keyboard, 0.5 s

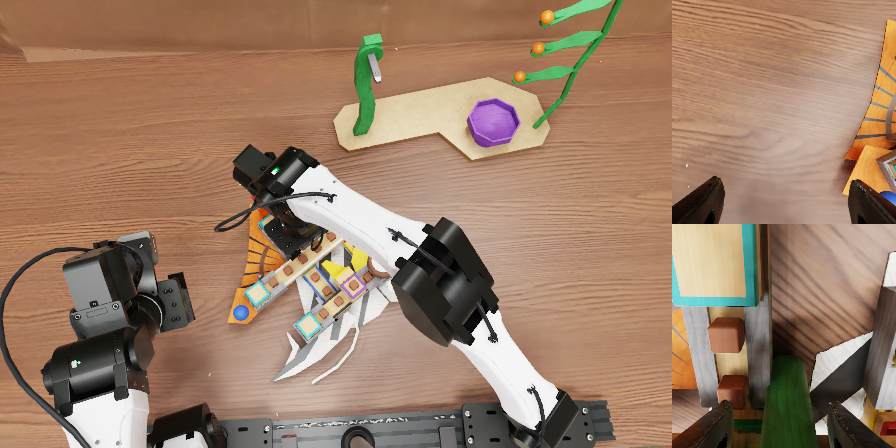R -60 839 278, 1 100 0, 75 -1 66, 46. L -258 710 156, -11 87 48, 97 0 23, 61. Camera 888, 0 94 34, 100 0 0

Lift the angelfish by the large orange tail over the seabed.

R> a2 x1 L> x1
